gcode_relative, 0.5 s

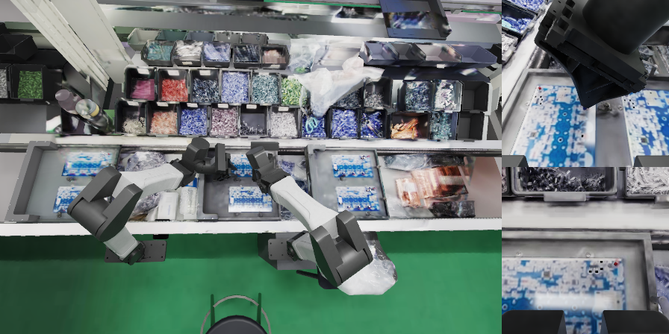R 278 -157 130, 57 0 -82, 1 -100 1, 3. L 279 -55 132, 4 -90 -43, -100 -5 1, 25. Camera 36 -67 956, 31 -6 -95, -1 -100 6

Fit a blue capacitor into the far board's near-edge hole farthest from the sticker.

T1 G91 G1 X-0.1 Y-0.7 Z-0.8 A0.2 B0.0 C-0.2 S25.2
T2 G91 G1 X0.8 Y-0.5 Z2.0 A-0.2 B-0.3 C0.0 S24.3
